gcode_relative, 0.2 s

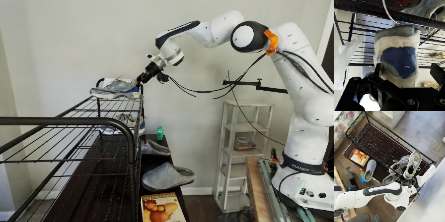R 791 -128 386, 52 53 -67, -70 71 3, 88. Camera 288 682 510, 33 -90 -27, -93 -36 5

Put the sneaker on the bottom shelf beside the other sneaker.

G91 G1 X2.6 Y2.9 Z-3.4
